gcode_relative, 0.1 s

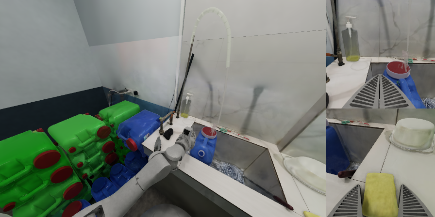R 119 -648 20, 73 -24 -64, -31 -95 0, 89. L 548 -194 143, 78 -54 -31, -57 -82 0, 0. Base. Camera 49 24 637, 87 0 -50, 0 -100 0

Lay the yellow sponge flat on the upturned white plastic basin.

T1 G91 G1 X0.0 Y0.0 Z0.0 A0.0 B0.0 C0.0 S87.4
